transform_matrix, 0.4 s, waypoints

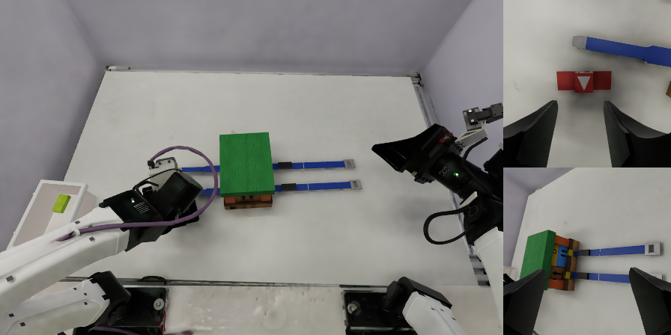R 300 -288 214, 83 47 -30, 18 -74 -65, 91. L 210 194 54, 52 14 -84, 25 -97 0, 49. Camera 9 3 706, 45 1 -89, 2 -100 -1
right matrix: 0.523 0.178 0.834 0.300 -0.493 -0.735 0.466 -0.288 0.696 -0.654 -0.297 0.214; gripper: 0.091
left matrix: 0.814 0.254 0.522 0.210 0.213 -0.967 0.138 0.194 0.540 -0.001 -0.842 0.054; gripper: 0.049

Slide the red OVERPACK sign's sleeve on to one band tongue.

right matrix: 0.523 0.178 0.834 0.300 -0.493 -0.735 0.466 -0.287 0.696 -0.654 -0.297 0.214; gripper: 0.092
left matrix: 0.817 0.237 0.525 0.227 0.202 -0.971 0.123 0.192 0.539 0.005 -0.842 0.036; gripper: 0.048
